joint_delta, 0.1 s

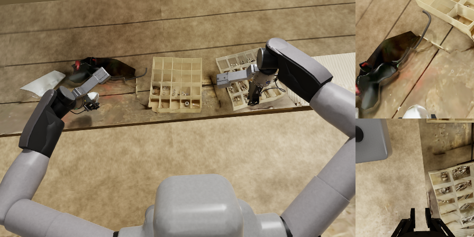R joints 125 42 -131 -85 38 38 74, 458 -249 172, 0 0 -100, 99 -14 0, 17. L joints -74 65 79 -87 -29 46 -40, 559 356 101, 49 -9 -87, -73 -59 -35, 51. Camera 2 44 1101, 40 -2 -92, -9 -100 -2

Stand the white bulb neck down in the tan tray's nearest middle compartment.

R500500500500500500500499 L605507408384330535728459
